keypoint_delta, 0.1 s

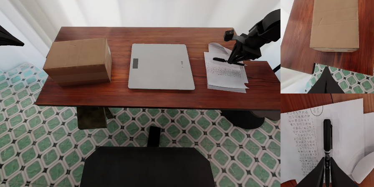R 386 399 391, -19 98 5, 30 1 95, 10. L -396 262 342, 54 78 30, 14 27 -95, 0. Base. Camera 432, -1 87 50, 100 1 0

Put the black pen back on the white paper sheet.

R501505500504500510497499490 L500500500 B500500500
